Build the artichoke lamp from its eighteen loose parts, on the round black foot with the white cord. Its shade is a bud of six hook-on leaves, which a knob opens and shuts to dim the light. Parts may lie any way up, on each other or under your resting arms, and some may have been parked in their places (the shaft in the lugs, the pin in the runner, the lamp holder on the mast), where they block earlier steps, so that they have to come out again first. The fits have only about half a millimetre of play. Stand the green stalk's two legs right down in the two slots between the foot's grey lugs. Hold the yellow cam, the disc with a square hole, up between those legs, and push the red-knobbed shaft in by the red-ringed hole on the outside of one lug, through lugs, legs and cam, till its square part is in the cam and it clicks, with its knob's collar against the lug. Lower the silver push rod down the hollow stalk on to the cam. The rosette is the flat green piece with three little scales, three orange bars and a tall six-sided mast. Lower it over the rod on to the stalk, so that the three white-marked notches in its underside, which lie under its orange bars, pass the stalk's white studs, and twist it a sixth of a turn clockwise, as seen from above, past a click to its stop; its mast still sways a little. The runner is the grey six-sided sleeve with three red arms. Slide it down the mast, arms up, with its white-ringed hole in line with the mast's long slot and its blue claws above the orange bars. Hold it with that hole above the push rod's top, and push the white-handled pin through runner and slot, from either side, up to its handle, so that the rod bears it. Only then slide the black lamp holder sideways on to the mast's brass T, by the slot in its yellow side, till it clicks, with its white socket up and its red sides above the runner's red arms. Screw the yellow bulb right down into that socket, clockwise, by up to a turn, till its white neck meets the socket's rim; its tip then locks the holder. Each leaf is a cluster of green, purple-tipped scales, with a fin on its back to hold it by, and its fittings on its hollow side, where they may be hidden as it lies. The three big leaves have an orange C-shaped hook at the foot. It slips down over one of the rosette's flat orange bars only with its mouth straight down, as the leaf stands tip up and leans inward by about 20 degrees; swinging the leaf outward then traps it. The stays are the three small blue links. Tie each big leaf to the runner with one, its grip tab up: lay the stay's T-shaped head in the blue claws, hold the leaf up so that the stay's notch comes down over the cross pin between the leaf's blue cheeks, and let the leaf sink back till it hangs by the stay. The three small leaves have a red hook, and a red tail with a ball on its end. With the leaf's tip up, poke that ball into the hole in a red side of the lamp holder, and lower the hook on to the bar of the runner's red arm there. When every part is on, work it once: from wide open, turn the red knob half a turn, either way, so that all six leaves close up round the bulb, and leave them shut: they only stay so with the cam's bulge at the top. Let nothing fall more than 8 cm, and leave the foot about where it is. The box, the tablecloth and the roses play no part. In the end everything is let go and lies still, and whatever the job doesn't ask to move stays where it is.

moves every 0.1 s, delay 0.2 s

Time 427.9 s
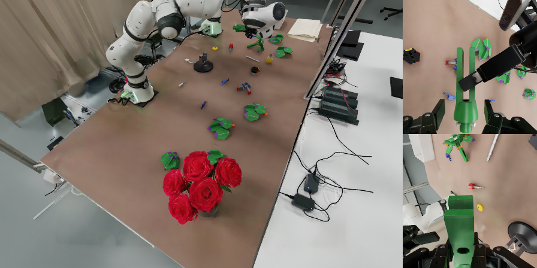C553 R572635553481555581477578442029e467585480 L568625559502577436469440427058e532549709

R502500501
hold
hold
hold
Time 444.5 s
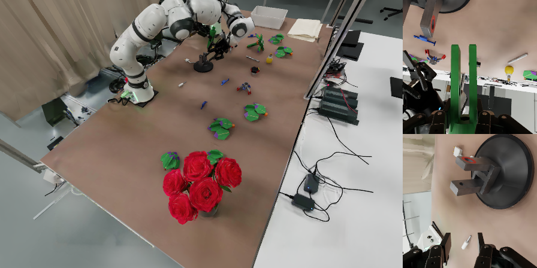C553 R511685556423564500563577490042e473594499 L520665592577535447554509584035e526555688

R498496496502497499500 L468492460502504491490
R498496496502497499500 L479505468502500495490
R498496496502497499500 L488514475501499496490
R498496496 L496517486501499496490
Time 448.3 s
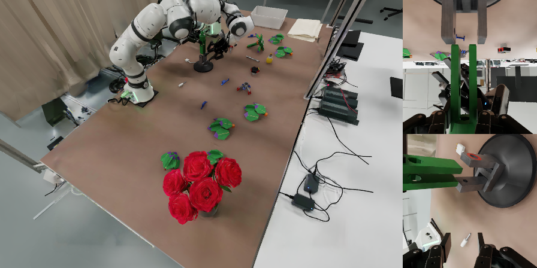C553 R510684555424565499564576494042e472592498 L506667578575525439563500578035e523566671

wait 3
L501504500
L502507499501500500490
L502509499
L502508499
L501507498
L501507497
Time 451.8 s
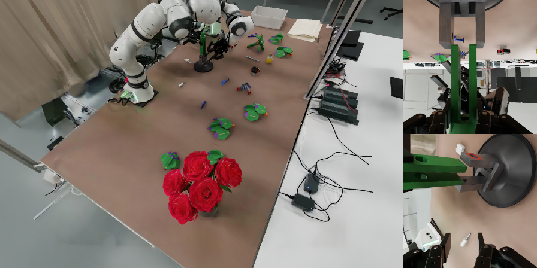C553 R510684555424565499564576493042e472592498 L507669578575526440563499578035e524567669

L499506500
L499506500
L499507500
L499508500
L499506500
L499503501
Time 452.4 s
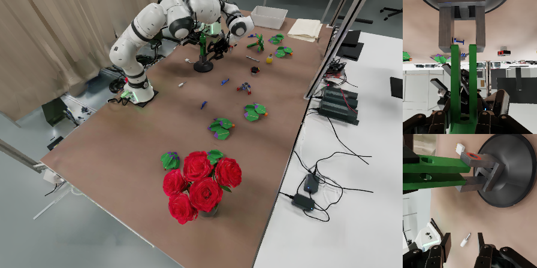C553 R510684555424565499564576493042e472592498 L507671578575526440563499578035e524568669

hold
L499499501
L499498501
L499498501
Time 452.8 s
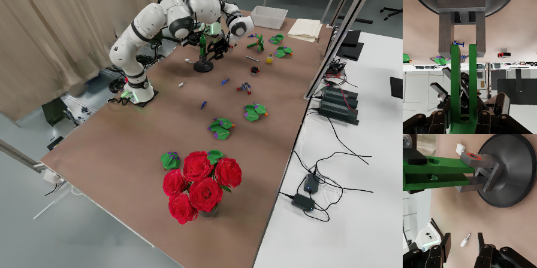C553 R510684555424564499564576494042e472592498 L507673578575527440563499578035e524569668

L499498501
L499498501
L499498501
L499498501
L499498501
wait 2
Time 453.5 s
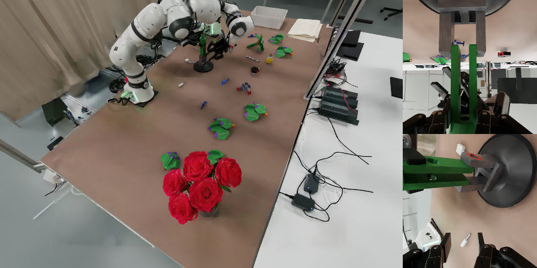C553 R510684555424564499564576494042e472592498 L507672578575526439563499578035e523569668

hold
L500507500
L500514500
L500519500
L500522500
L500520499
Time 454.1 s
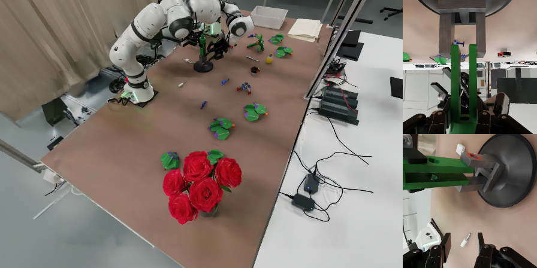C553 R510684555424564499564576494042e472592498 L507675578575526440563500578035e523570666

L501517499
L501514499
L501512499
L501511499
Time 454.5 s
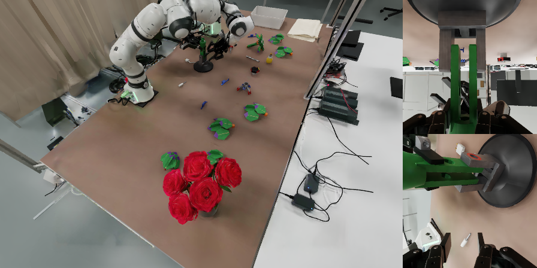C553 R510684555424564499564576494042e472592498 L507680578575526440562500578035e522573664

L500509499
L500508499
L500507499
L500505499
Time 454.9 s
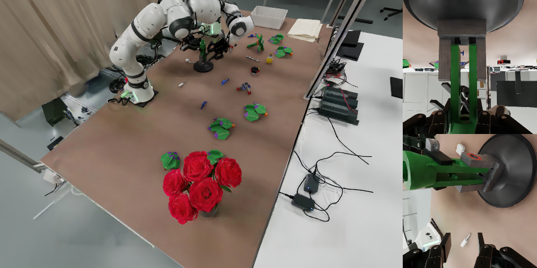C553 R510684555424564499564576494042e472592498 L507682578576526440562499578035e522575662

L501503500
hold
hold
hold
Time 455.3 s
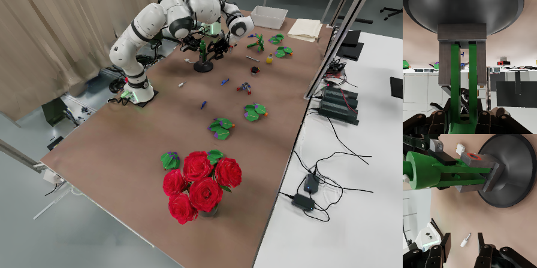C553 R510684555424564499564576494042e472592498 L507683578576526440562499578035e522575661

hold
L500500500
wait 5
L500500500
hold
hold
hold
hold
L500502500
L500504500500501499490
L500506500
L500508500
L500506500
L500504501
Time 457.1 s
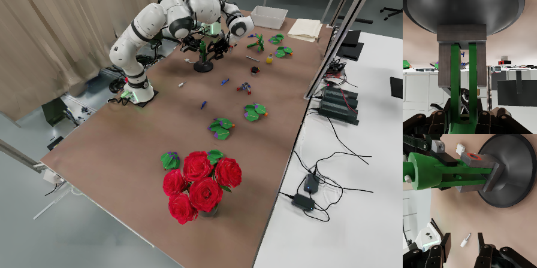C553 R510684555424564499564576494042e472592498 L507684578575525439563499577035e522576661

L500504501
L500504501
L500504501
L500504501
L500504501
L500504501
L500504500
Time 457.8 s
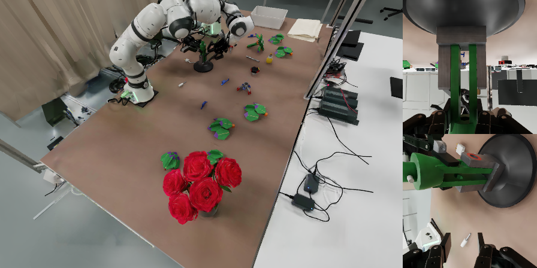C553 R510684555424564499564576494042e472592498 L507684578575524439563499577035e521576661

L501504500
L501504500
L501504500
L501504500
L501502500
L501501500
L501499500
L501498500
L501498500
L501498500
L501498500
L501498500
L501498500
L501498500
L501498500
L501498500
L501498500
L501498500
L501496500
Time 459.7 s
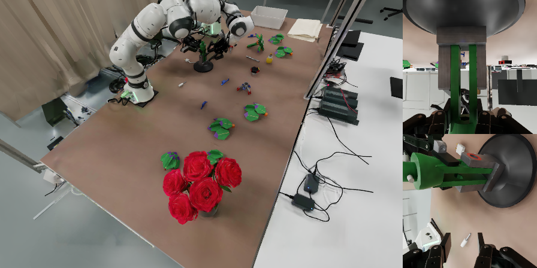C553 R510684555424564499564576494042e472592498 L507684578575525439563499577035e521576661

L500494501
L500494501
L500496501
L500497501
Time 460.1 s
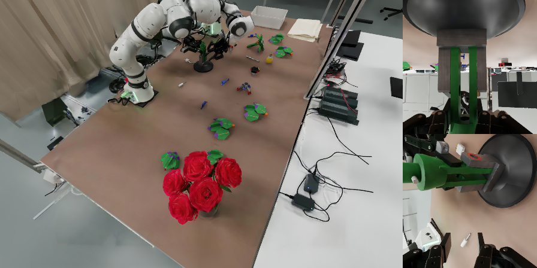C553 R510684555424565499564576494042e472592498 L507685578575526439563499578035e522576661

L500499501
L500500501
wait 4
L500503501499500498490
L500506501
L499508501
L499511501
L499510501
L499509501
L499508501
L499507501
L499507501498500497490
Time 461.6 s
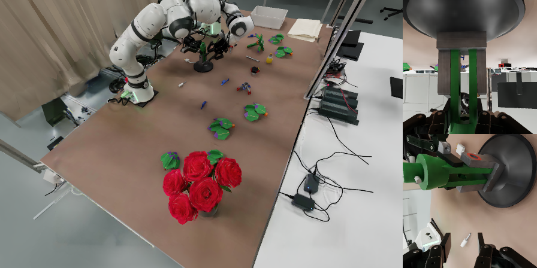C553 R510684555424565499564576494042e472592498 L507686578575526439563499578035e521577660

L500506501
L500505500
L501503500
L501502500
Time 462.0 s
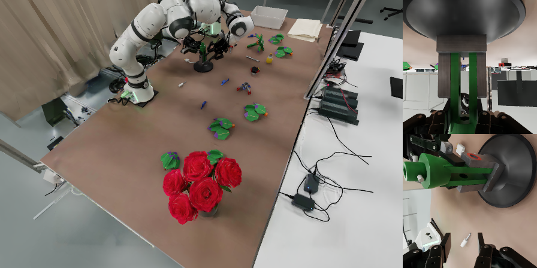C553 R510684555424565499564576494042e472592498 L507687578576524439563499578035e520578659

hold
L501500499500500500515
L501500499500500500515
L501500499500500500515
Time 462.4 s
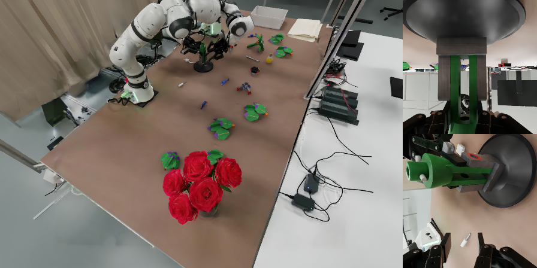C553 R510684555424565499564576494042e472592498 L507687578576524439563499578035e520579659

L501500499500500500509
hold
hold
hold
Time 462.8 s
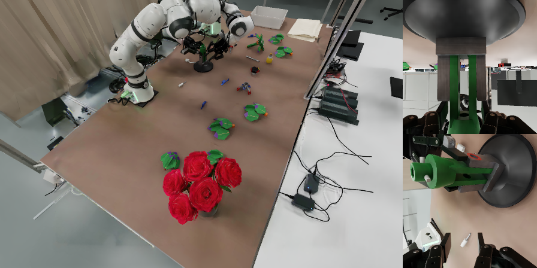C553 R510684555424565499564576494042e472592498 L507687578576524439563499578050e520579659

hold
hold
hold
hold
hold
hold
hold
hold
L500498500
L500497500
L500497500
L500497500
L500497500
L500497500
L499497500
L499497501
L499497501
L499497501
L499497501
L499497501
L499498501
L500498501
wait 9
L494498507
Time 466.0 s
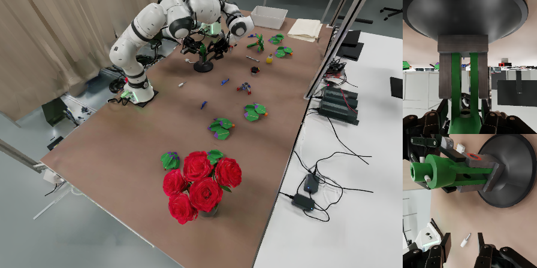C553 R510684555424565499564576494042e472592498 L507687578576524439563499578050e520579659

L488496511
L485495514
L489495513
L491495512
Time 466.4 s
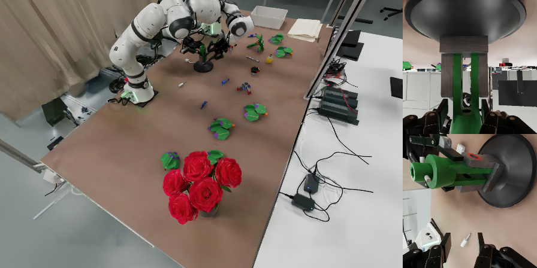C553 R510684555424565499564576494042e472592498 L504686579575524438564499577050e520578659

L492495511
L492496511
L492496511
L492496511
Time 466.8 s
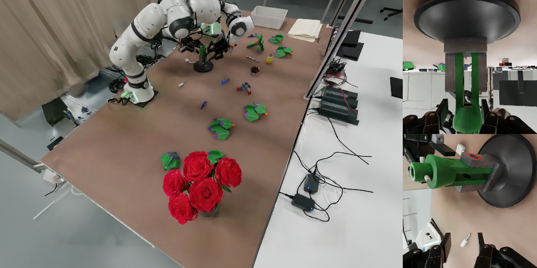C553 R510684555424565499564576494042e472592498 L501685581574525438564499577050e519578660

L492496511
L492496511
L495497509
L497498507
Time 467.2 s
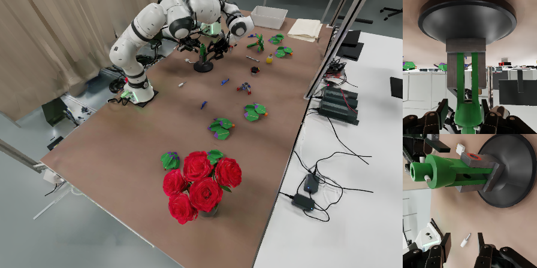C553 R510684555424565499564576494042e472592498 L499684583574524438564499577050e518577660

L499498505
L500499505
L500499505
L500499505
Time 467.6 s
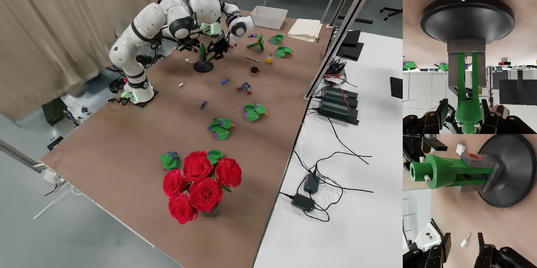C553 R510684555424565499564576494042e472592498 L498684584574524438565499576050e517577661

L500499505
L500499505
L499499504
L499499502
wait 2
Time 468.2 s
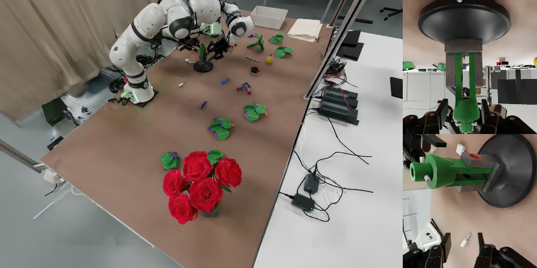C553 R510684555424565499564576494042e472592498 L498684585575524439564498577050e517577661

L502501498
L501501498
L500501498
L498501498
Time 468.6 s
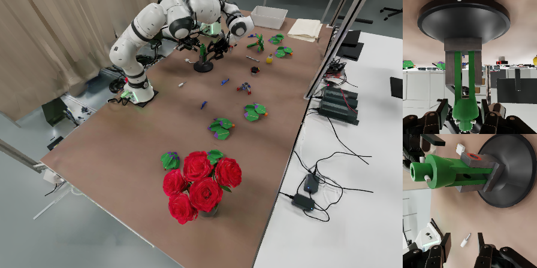C553 R510684555424565499564576494042e472592498 L499684585576523439563499578050e516577661

L498501499
L498502499
L499502500
L499502500
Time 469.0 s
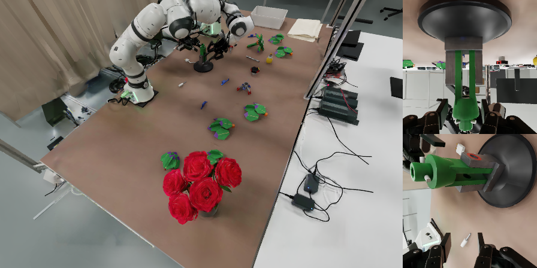C553 R510684555424565499564576494042e472592498 L498683585576523439563499578050e516576662

L499482500
L499462500
L499444500
L498432500
L499429501503502500500
L503431502503503499500
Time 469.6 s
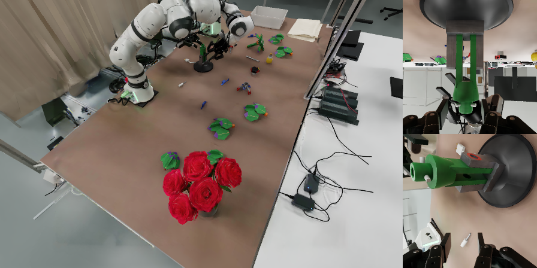C553 R510684555424565499564576494042e472592498 L498671584577523441561501579049e517571668

L505434503503503499500
L506437503503503498500
L506439503503503498500
L506439503503503498500
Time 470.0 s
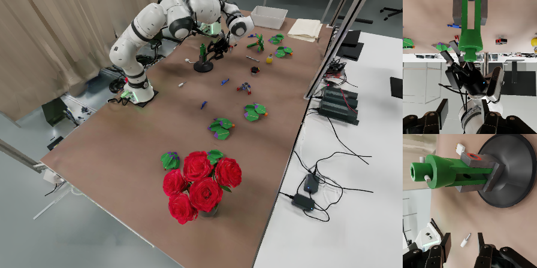C553 R510684555424565499564576494042e472592498 L497649584577523441561502579049e519560681

L505438502503503498500
L505437502503503498500
L505436501502503498500
L504436500502502498500
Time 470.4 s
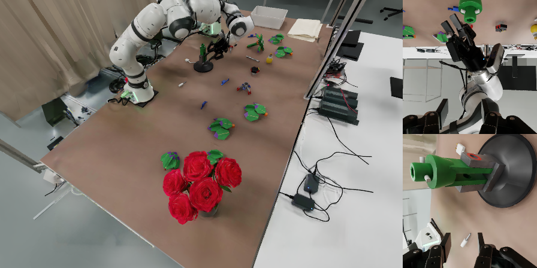C553 R510684555424565499564576494042e472592498 L497627585576524440562502579049e520553698

L504436499502502498500
L503436498503502498500
L503437496503502498500
L504437495503501498500
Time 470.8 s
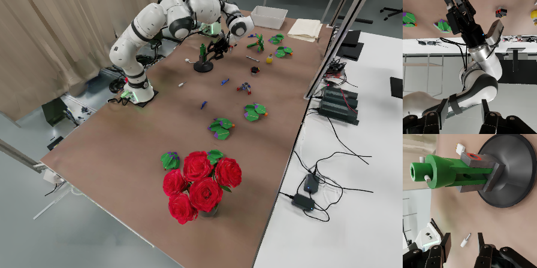C553 R510684555424565499564576494042e472592498 L497609586576524439562502578049e519550710

L505437494503501498500
L505438493504501498500
L505459492504501498500
L505479492504501498500
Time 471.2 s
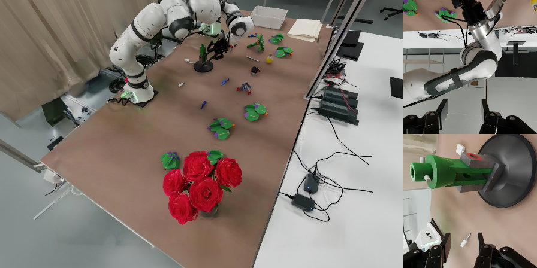C553 R510684555424565499564576494042e472592498 L497587587576523439562502578049e518549720

L505497492504501498500
L506505491504501498500
L506506491504501498500
L506506491504501498500
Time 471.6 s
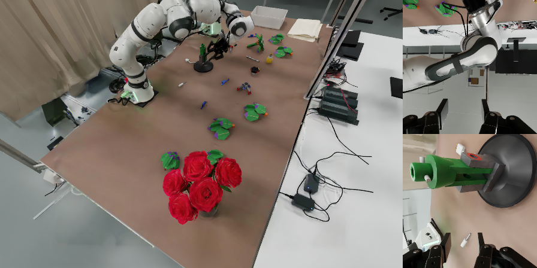C553 R510684555424565499564576494042e472592498 L497582587576523439562503578049e518549722

L506506492504501498500
L505506492504501498500
L505505493503500498500
L503505494503500498500
L502505495503501498500
L502505495503501498500
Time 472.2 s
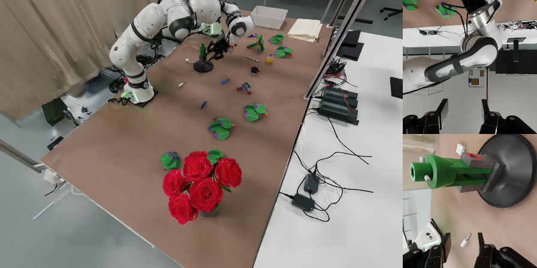C553 R510684555424565499564576494042e472592498 L497582586576523439562502578049e518549722

L502505495
L502505495
L502505495
L502504495
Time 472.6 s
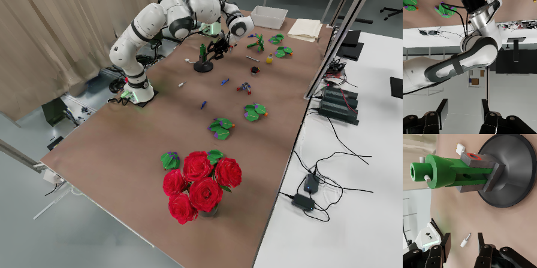C553 R510684555424565499564576494042e472592498 L498583586576524439563500578049e518549721

L502504496
L501504496
L501504496
L501504496
L501504496
L501504496
L501504497
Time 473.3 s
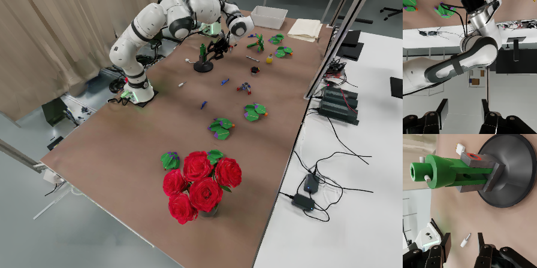C553 R510684555424565499564576494042e472592498 L498583585576524439563500578049e518549721

L500503497
L499502498
L498501499
L498500499
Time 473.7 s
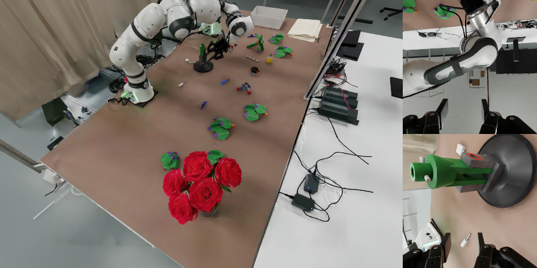C553 R510684555424565499564576494042e472592498 L498584585576524439563499578049e518549721

hold
hold
L500499499e501500498
L501497500499500500500e504499497
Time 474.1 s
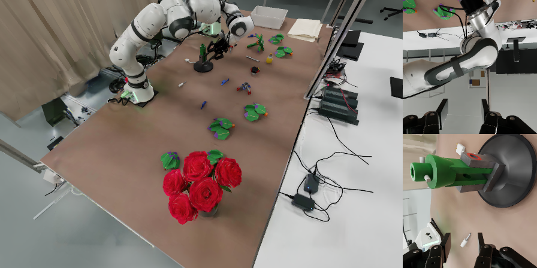C553 R510684555424565499564576494042e472592498 L498584585575524439563498577049e518549721

L501496500e508499496
L502495501e512498493
L502495501499500500500e514498491
L501498501e514498488
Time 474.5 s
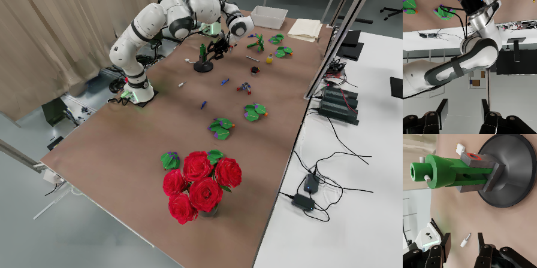C553 R510684555424565499564576494042e472592498 L498583585575525439563499577049e520549720

L500501500e512499486
L499502500e509500486
L498503500e506500487
L498502500e503500489
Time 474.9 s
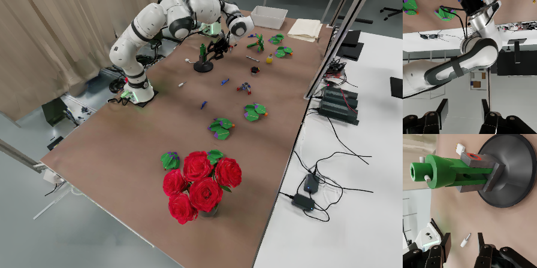C553 R510684555424565499564576494042e472592498 L499584585574526439564498577049e524548718

L499500500498499498500e501500492
L499498500497498499500
L500497500497498499500
L500496500497498499500
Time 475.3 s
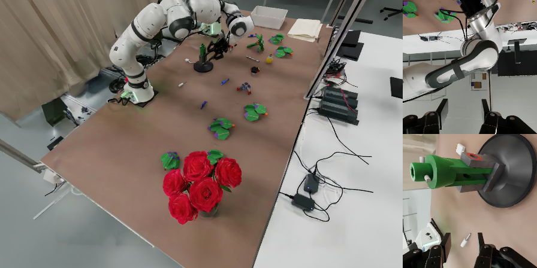C553 R510684555424564499564576494042e472592498 L498585585575526439564497577049e525548716

L500496500497499499500
L500496500497499499500
L499496500497499499500
L499496500497499499500
L500496500497499499500
L500496500497499499500
L500496500497499499500
L500496500497499499500
L500496500497499499500
L500497500497499500500
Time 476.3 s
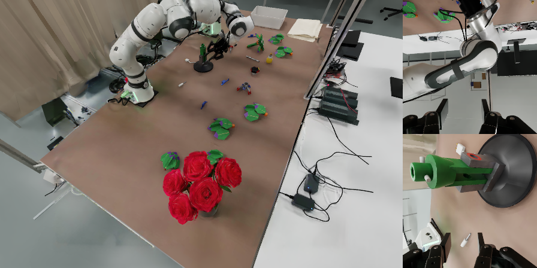C553 R510684555424564499564576494042e472592498 L498585585575526439564497577049e525548716

hold
hold
hold
hold
